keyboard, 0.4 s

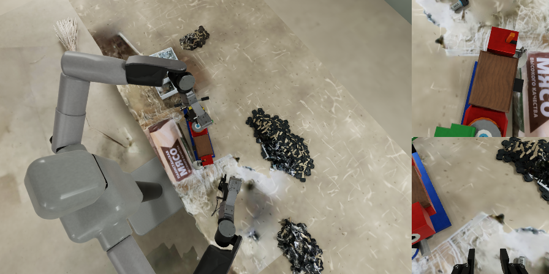R 114 915 40, 16 65 74, 97 5 -25, 31. L -31 866 291, 17 94 -28, -87 1 -50, 0. Camera 1046, 1 97 24, 100 -1 0

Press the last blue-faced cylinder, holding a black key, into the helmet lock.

R> d37 f57 s34 k7 e11 j1 x1
